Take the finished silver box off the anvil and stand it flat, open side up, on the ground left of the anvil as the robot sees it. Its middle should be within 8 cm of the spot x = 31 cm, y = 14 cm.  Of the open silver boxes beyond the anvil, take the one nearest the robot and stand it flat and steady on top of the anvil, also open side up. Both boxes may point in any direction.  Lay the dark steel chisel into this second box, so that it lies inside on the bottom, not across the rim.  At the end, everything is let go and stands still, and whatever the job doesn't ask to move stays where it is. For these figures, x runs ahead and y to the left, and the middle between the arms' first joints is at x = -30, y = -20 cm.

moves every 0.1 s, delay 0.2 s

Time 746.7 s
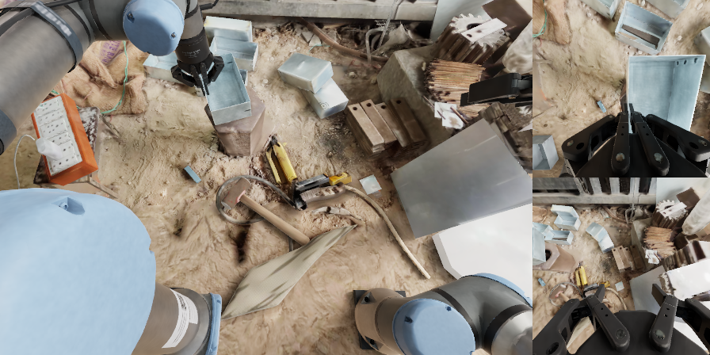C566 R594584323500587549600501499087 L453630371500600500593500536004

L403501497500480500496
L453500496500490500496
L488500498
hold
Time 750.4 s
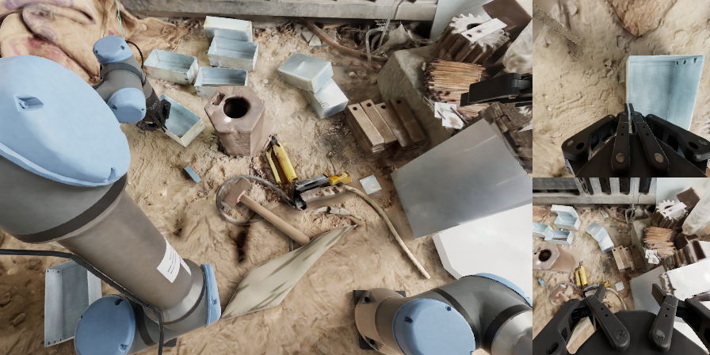C566 R594584323500587549600501499087 L411679373499600501557500582004

L500503499
hold
hold
hold
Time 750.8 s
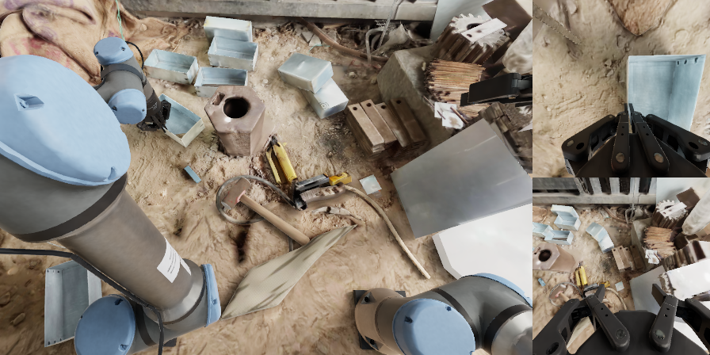C566 R594584323500587549600501499087 L411679372499600501557500582004

hold
L500501500500500500532
L500500500500500500532
L500500500500500500532
L500499500500500500521
L500493500500500500508
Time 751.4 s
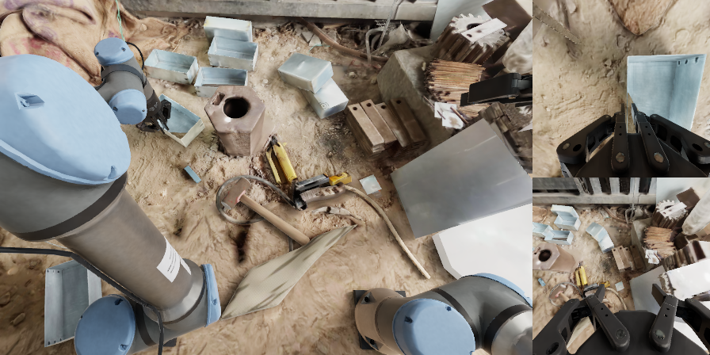C566 R594584323500587549600501499087 L411680372499600501557500582021

L500487500
L500482501
L500481501
L500484501
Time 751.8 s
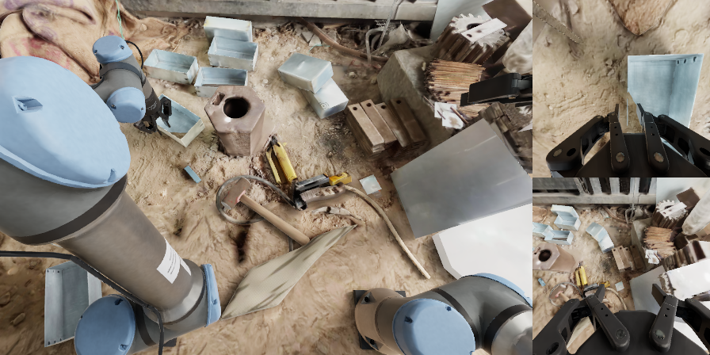C566 R594584323500587549600501499087 L411678372499600500557500582036

L500484501
L500483502
L500481502
L500480501
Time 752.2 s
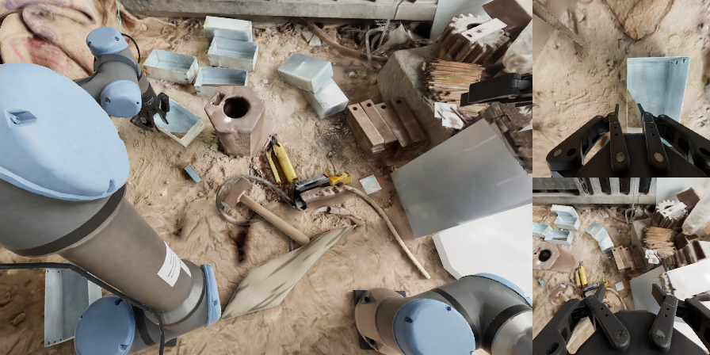C566 R594584323500587549600501499087 L412673372499600500557500582036

L500484501
L500490501
L500496502
L500498501
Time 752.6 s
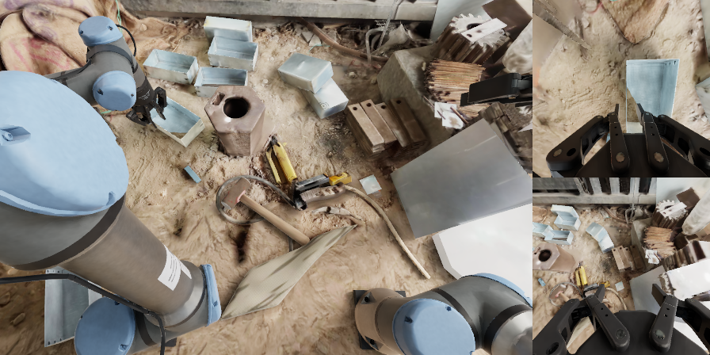C566 R594584323500587549600501499087 L412667372499600500557500582036

L500498501
L500498501
L500498501
L500498501
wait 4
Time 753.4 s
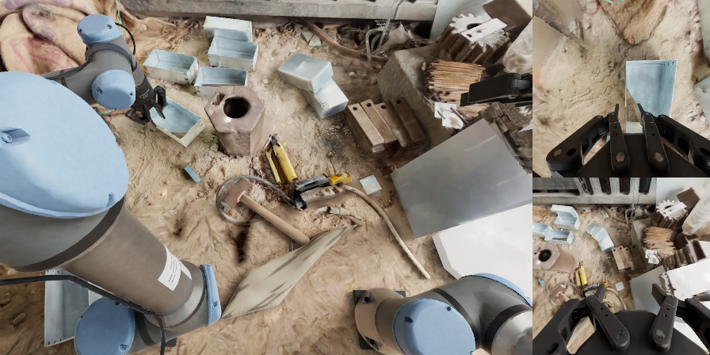C566 R594584323500587549600501499087 L411666372499600501557500582036

L502499504500499500500
L508498514499496500500
L517498528498492500500
L527499541498488500500
L536500551498484500500
L545501556497482500500
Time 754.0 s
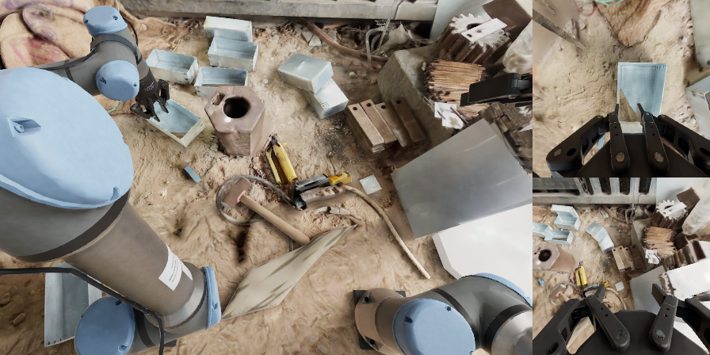C566 R594584323500587549600501499087 L415665379499600500552501585036

L553503557496481500500
L559505554496481501500
L561508548497481501500
L560509540497482502500
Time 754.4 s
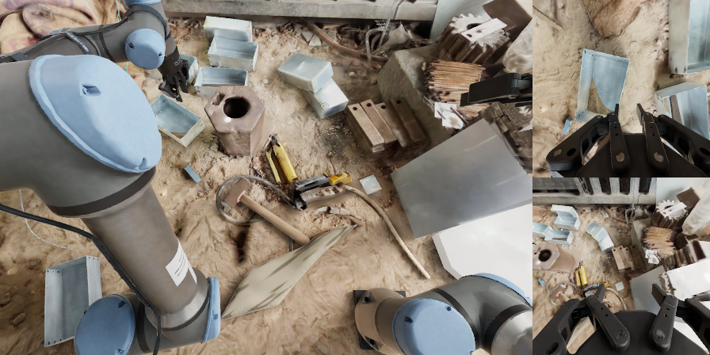C566 R594584323500587549600501499087 L432664399499600496532504595036

L554510531498485502500
L544508522498489502500
L527507513499493501500
L512505505499497500500
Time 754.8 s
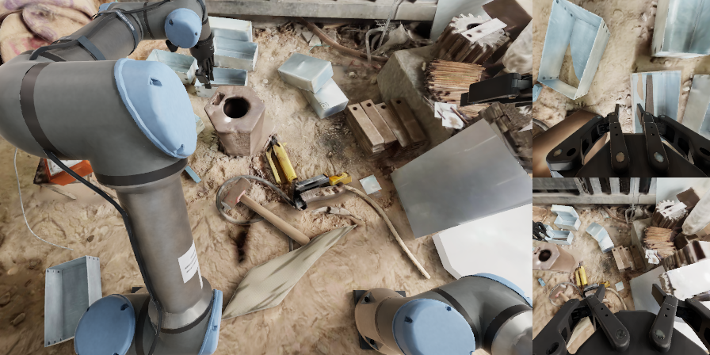C566 R594584323500587549600501499087 L452666413498600494511507599036

L503504500
L500503499
L500503499
L500503499
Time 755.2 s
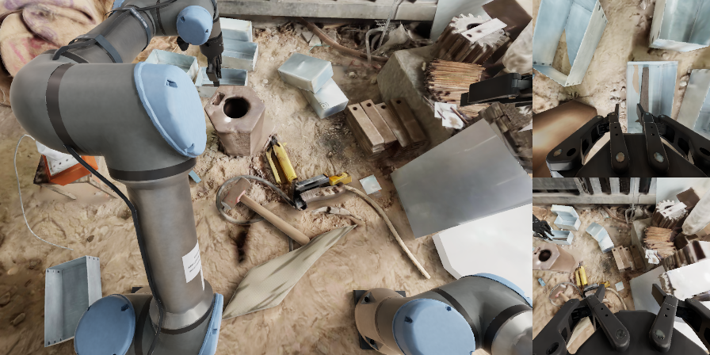C566 R594584323500587549600501499087 L457667416498600493507507600036

L500502499
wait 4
L500506501
L500510501
L500513501
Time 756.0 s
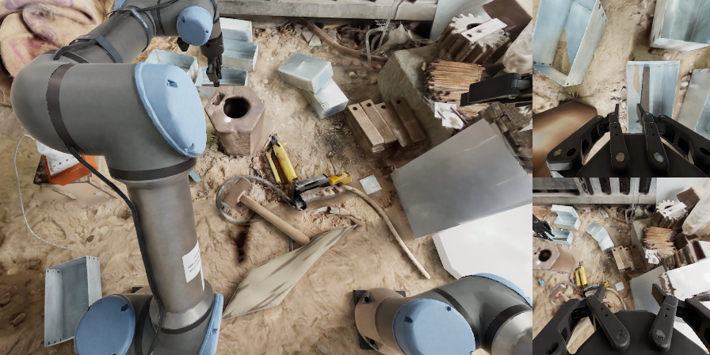C566 R594584323500587549600501499087 L457668415498600493507508599036

L500511501
L500511501
L500510501
L500507501
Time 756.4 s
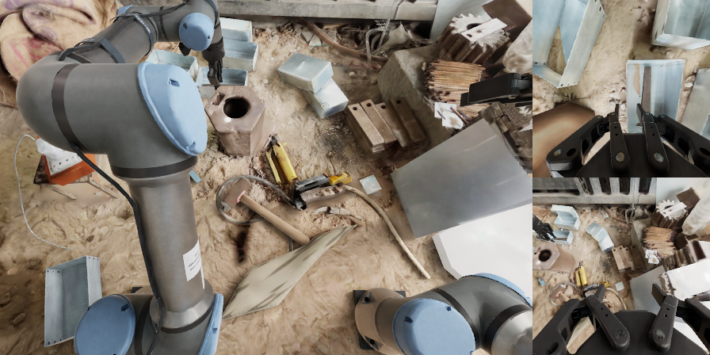C566 R594584323500587549600501499087 L457672416498600492507508599036

L500506501
L500506500
L500506500
L500506500
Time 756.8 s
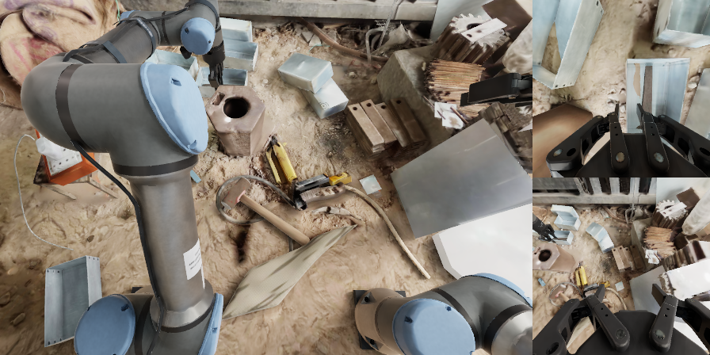C566 R594584323500587549600501499087 L457675416498600492507508599036

L500505500
L500505500
L500504500
L500504500
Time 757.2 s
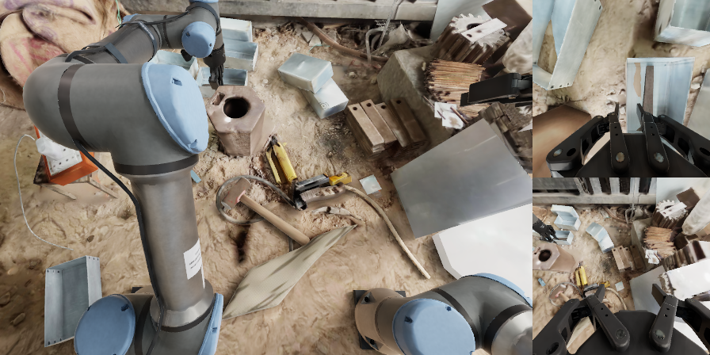C566 R594584323500587549600501499087 L457677416498600492507508599036

L500503500
L500503500
L500503501
L500503500
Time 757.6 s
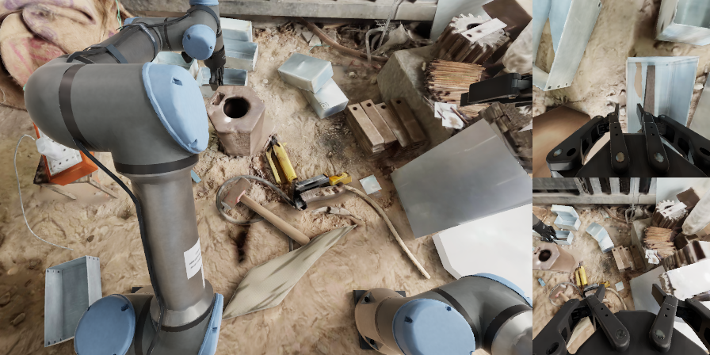C566 R594584323500587549600501499087 L457678415498600492507508599036

L500503500
L500502500
L500502501
L500502500
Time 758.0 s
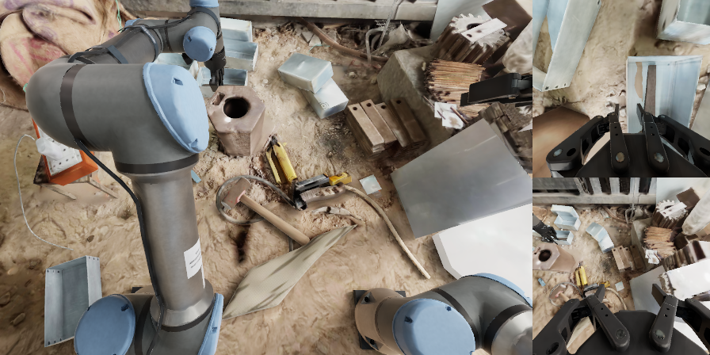C566 R594584323500587549600501499087 L457679415498600492507508599036

L500503500
L500503500
L500502501
L500502500
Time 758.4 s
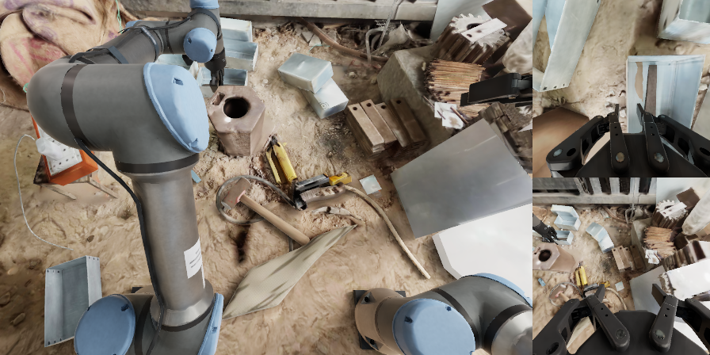C566 R594584323500587549600501499087 L457680415498600492507508599036

hold
hold
hold
hold
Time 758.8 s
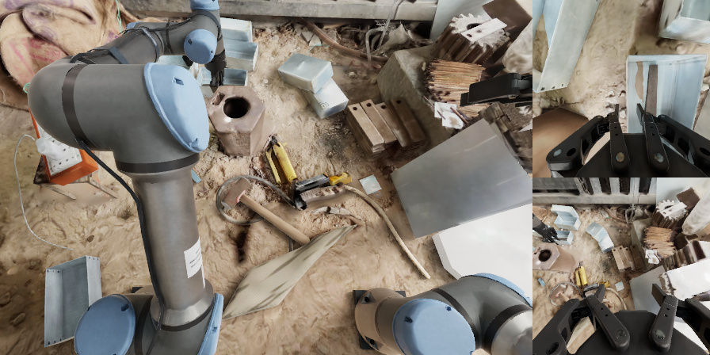C566 R594584323500587549600501499087 L457681415498600492507508599036

L500499501500500500464
L500499501500500500464
L500499500500500500465
L500500500500500500480
L500500500500500500495
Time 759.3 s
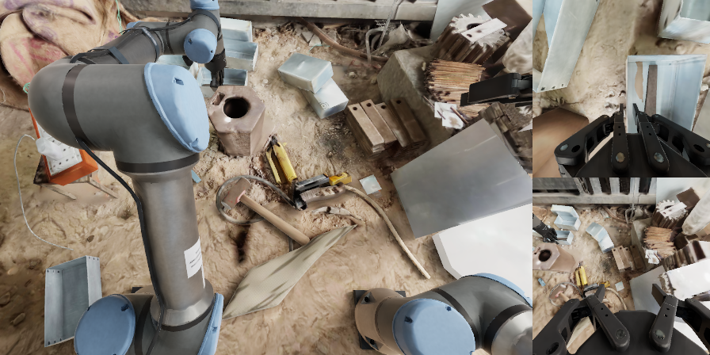C566 R594584323500587549600501499087 L457681415498600492507508599012

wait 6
L500494501503500500496
L500488502506500499496
L500482502508500498496
L500479503509500497495
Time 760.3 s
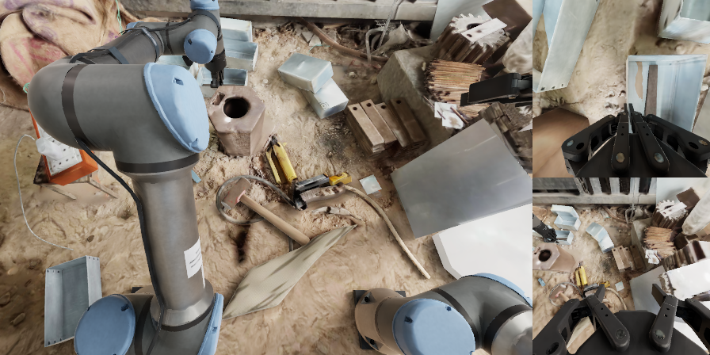C566 R594584323500587549600501499087 L457681415498600494507507600004

L500485502506500498496
L500492502503500499496
L500497502
L500497502
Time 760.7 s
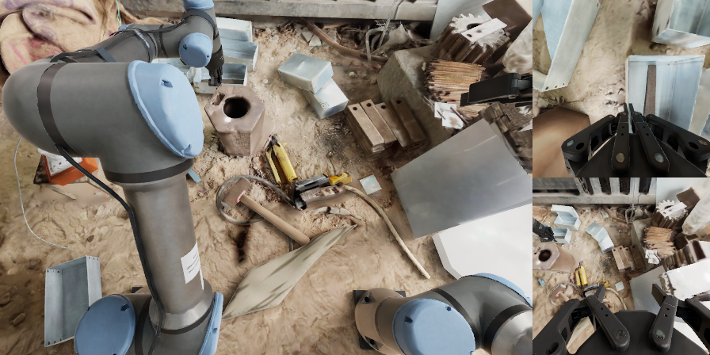C566 R594584323500587549600501499087 L457676416500600502507498600004

L500498501
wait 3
L502484497
L507449486501501501496
L513406469500502501496
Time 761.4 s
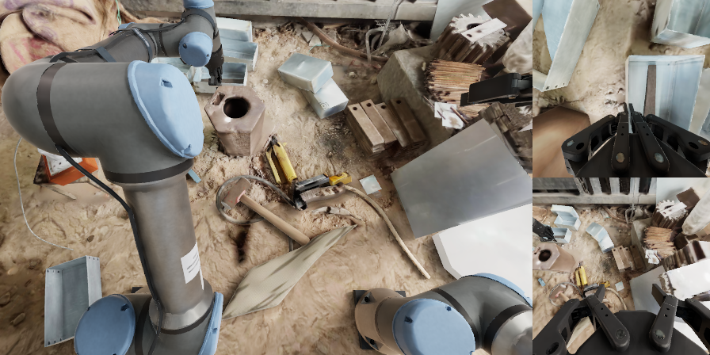C566 R594584323500587549600501499087 L457675416501600502507498600004

L517380453500503501496
L515387447500503500496
L511419457
L505461478
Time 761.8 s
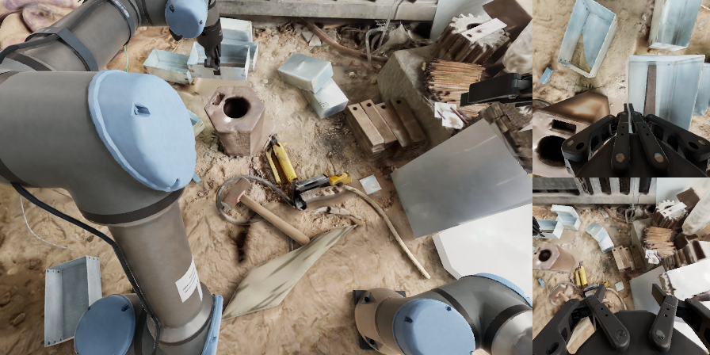C566 R594584323500587549600501499087 L461644404500600502509498600004

L502491493
hold
hold
hold
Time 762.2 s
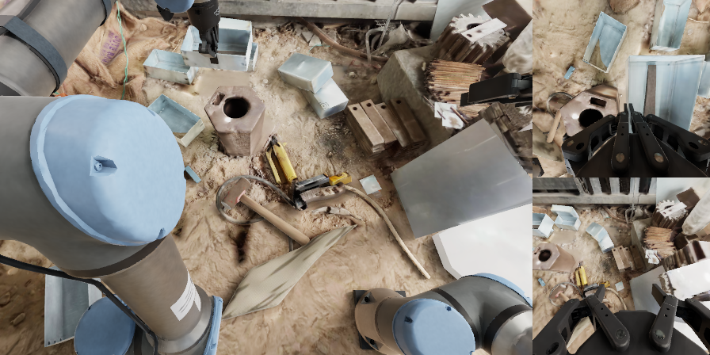C566 R594584323500587549600501499087 L463628396500600503511497599004

hold
L504501491
L513501470500501500496
L523502440500502500496
L529503418
L527507409500502500496
L521510418
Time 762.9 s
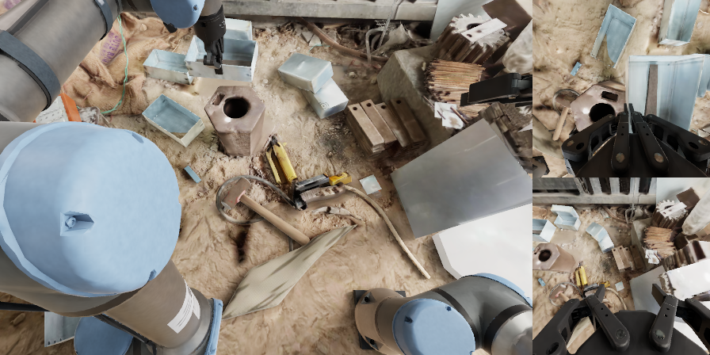C566 R594584323500587549600501499087 L468630383500600502512498599004

L513508442500502500496
L506504473
L502500493
hold
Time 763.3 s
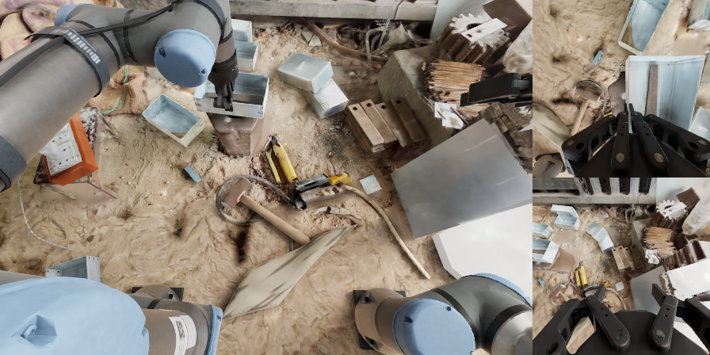C566 R594584323500587549600501499087 L476633357500600502514498599004

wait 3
L500502500
L500504500
L500505500
L500505500
L500505500
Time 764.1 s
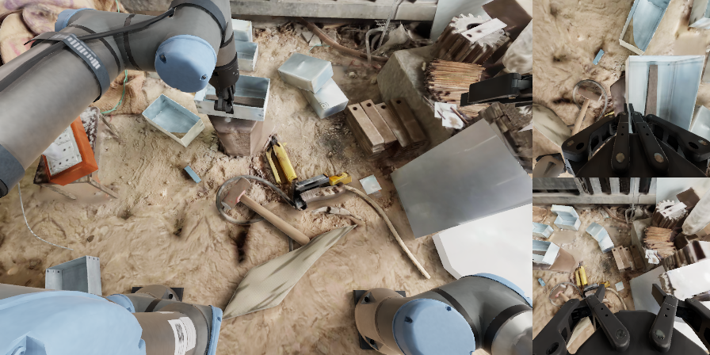C566 R594584323500587549600501499087 L476633356500600502514498599004

L500506500
L500505500
L500505500
L500504500
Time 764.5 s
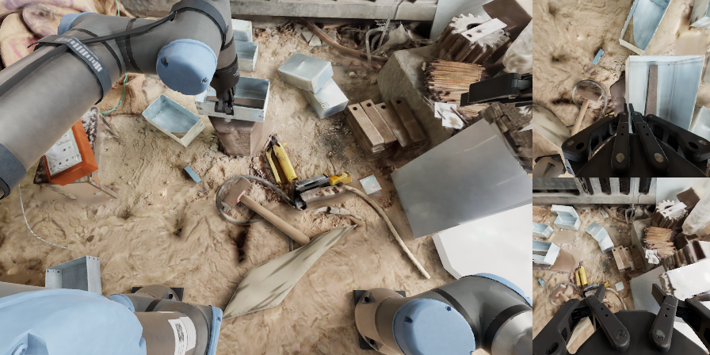C566 R594584323500587549600501499087 L476634356500600502514498599004

L500505500
L500504501
L500505500
L500504500
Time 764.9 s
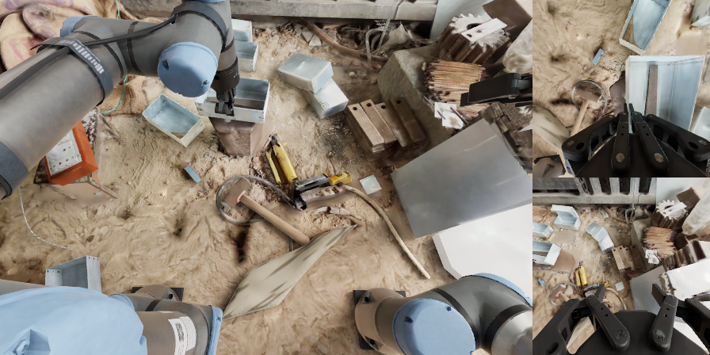C566 R594584323500587549600501499087 L476636356500600502514498599004

L500504500
L500504501
L500505500
L500504500
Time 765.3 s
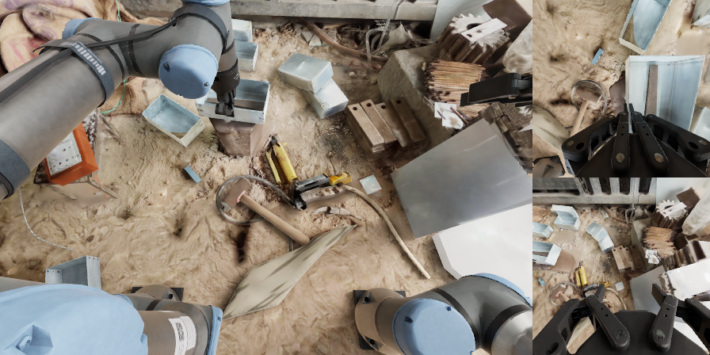C566 R594584323500587549600501499087 L476636356500600502514498599004

L500503500
hold
hold
hold
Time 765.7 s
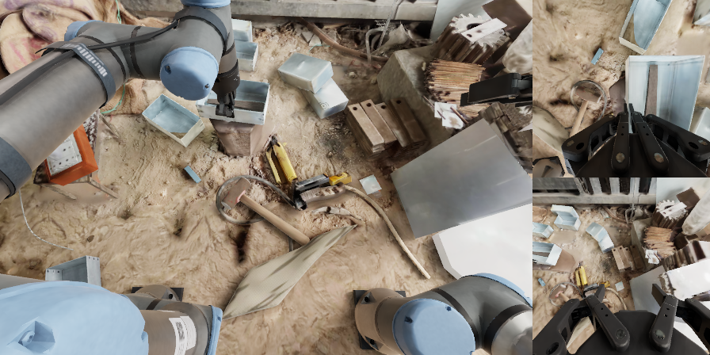C566 R594584323500587549600501499087 L476637356500600502514498599004

hold
L500501500500500500540
L500500500500500500540
L500500500500500500540
L500500499500500500540
L500494499500500500540
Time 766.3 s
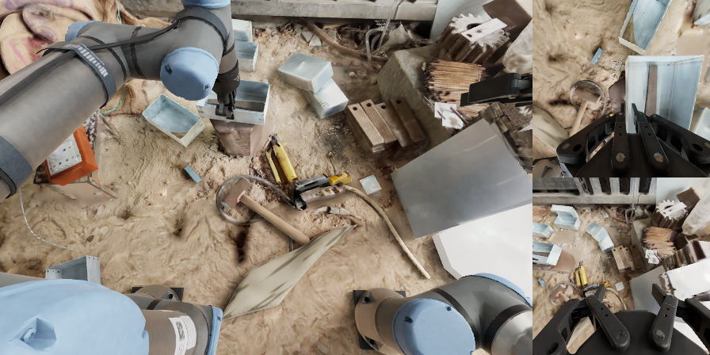C566 R594584323500587549600501499087 L476638356500600502514498599022

L500488499500500500540
L500482500500500500535
L500481500500500500522
L500481500500500500510
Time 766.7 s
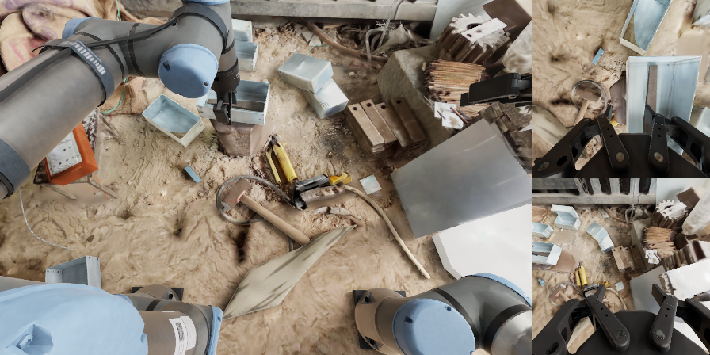C566 R594584323500587549600501499087 L476636356500600502514498599071

L500483500
L500483501
L500482500
L500481500
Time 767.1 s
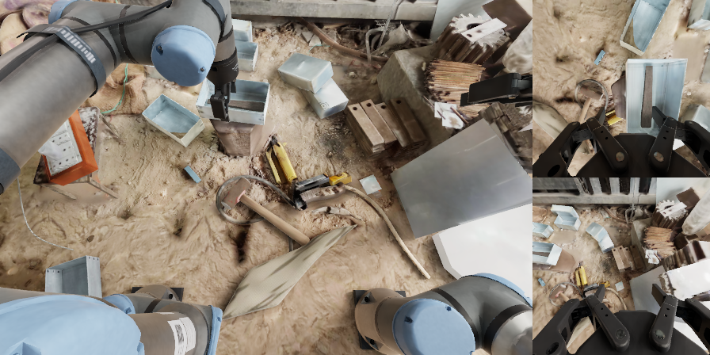C566 R594584323500587549600501499087 L476630356500600501514499599087

L500481500
L500482500
L500482500
L500483500
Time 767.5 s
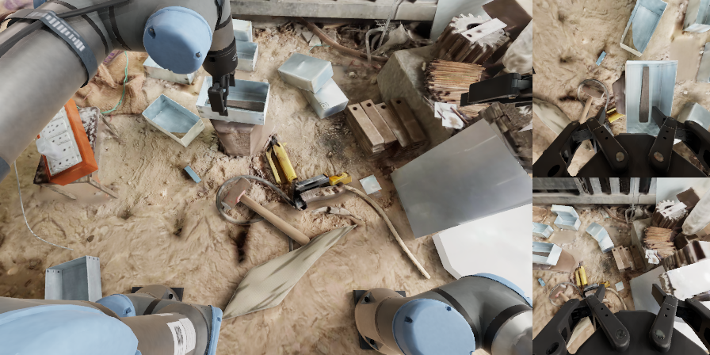C566 R594584323500587549600501499087 L476624356500600501514499599087

L500482500
L500482500
L499481500
L500481500
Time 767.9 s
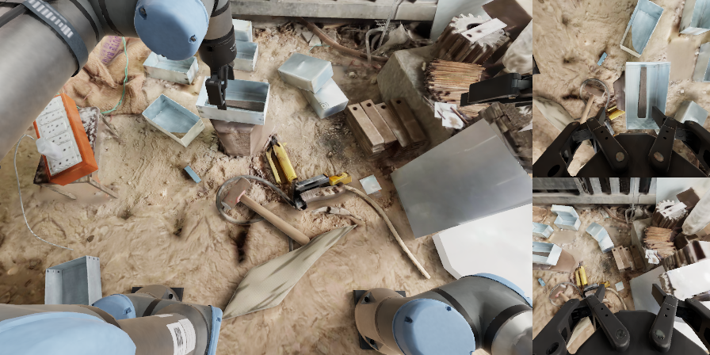C566 R594584323500587549600501499087 L476618356500600501514499599087

L500482499
L500489500
L499495500
hold
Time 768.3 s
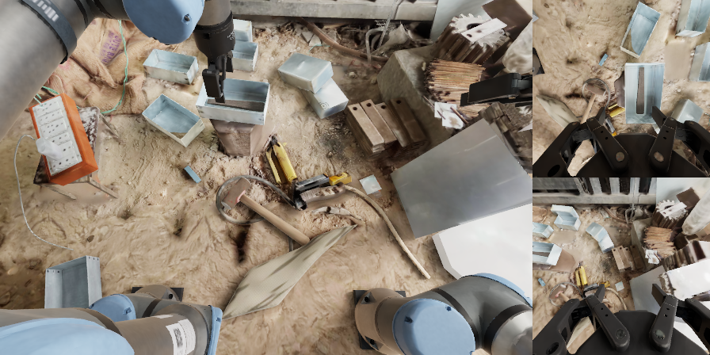C566 R594584323500587549600501499087 L476612356500600501514499599087

hold
hold
hold
hold
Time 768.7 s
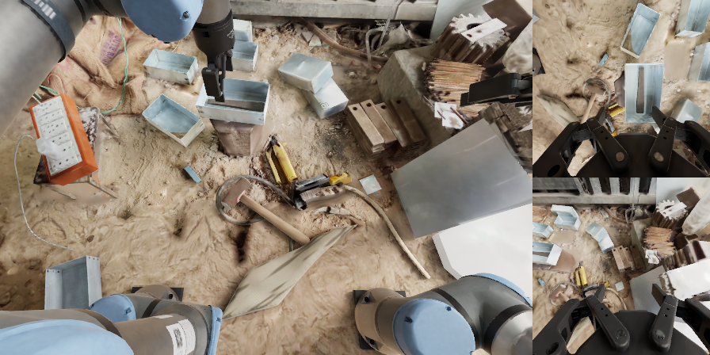C566 R594584323500587549600501499087 L476612356500600502514498599087

hold
hold
hold
hold
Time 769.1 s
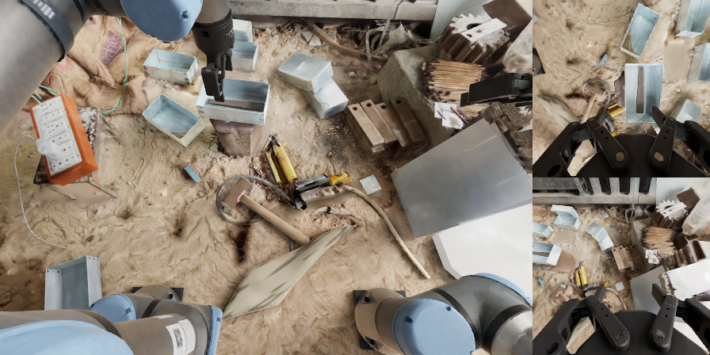C566 R594584323500587549600501499087 L476612356500600502514498599087

hold
hold
hold
hold
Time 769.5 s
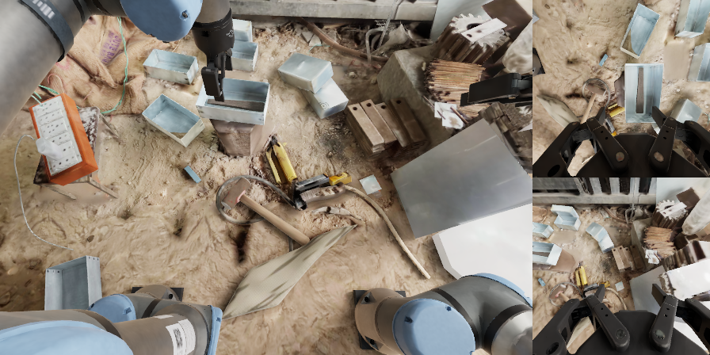C566 R594584323500587549600501499087 L476612356500600502514498599087

done
